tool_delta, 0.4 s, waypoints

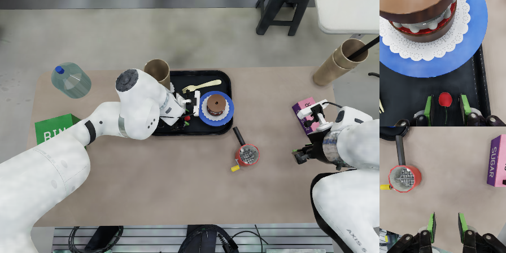R 327 688 103, -4 99 11, 92 0 40, 40. L -24 849 253, 41 91 -2, -2 -1 -100, 45. Camera 875, -1 97 25, 100 1 0

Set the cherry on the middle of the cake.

R500500500500500500499 L501498507500500500499
